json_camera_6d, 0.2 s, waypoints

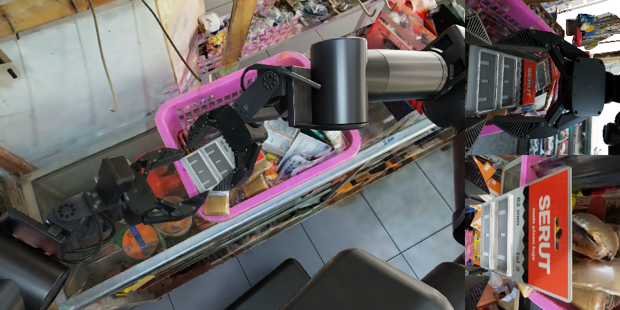R -63 31 668, -59 59 55, 53 80 -29, 96. L -71 36 666, 74 -28 61, 54 79 -29, 90. Camera 840, 0 -37 -93
{"right": {"position": [-0.063, 0.031, 0.668], "rotation": [0.605, -0.124, 0.786, 0.533, 0.796, -0.286], "gripper": 0.096}, "left": {"position": [-0.071, 0.036, 0.666], "rotation": [0.399, -0.546, -0.737, 0.539, 0.790, -0.293], "gripper": 0.090}}

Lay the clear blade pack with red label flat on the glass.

{"right": {"position": [-0.061, 0.031, 0.666], "rotation": [0.605, -0.123, 0.787, 0.534, 0.796, -0.286], "gripper": 0.103}, "left": {"position": [-0.071, 0.035, 0.666], "rotation": [0.396, -0.548, -0.737, 0.544, 0.787, -0.293], "gripper": 0.072}}
